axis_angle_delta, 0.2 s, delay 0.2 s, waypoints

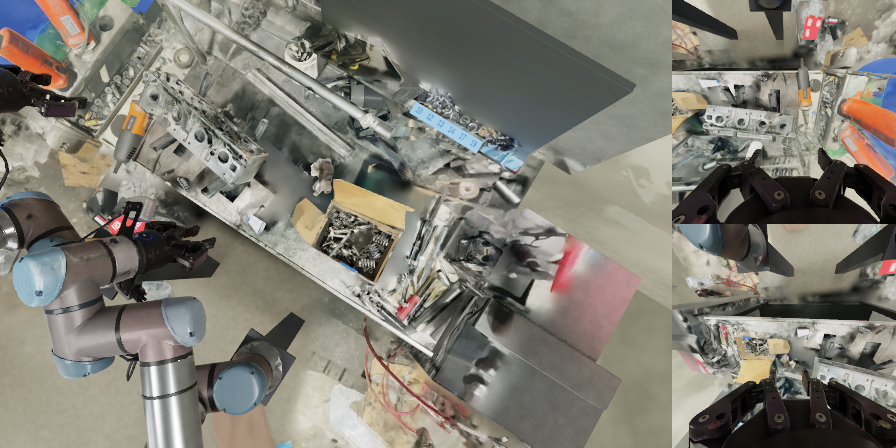R 268 -47 366, 47 -23 -85, 5 97 -24, 43. L 371 339 421, 51 -1 -86, 1 100 -1, 88. Camera 362 -325 1170, 10 7 -99, 54 -84 0

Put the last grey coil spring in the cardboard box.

right position: -0.9 1.6 1.3; rotation: 0.05 0.06 1.00 3.2; gripper: 4.3
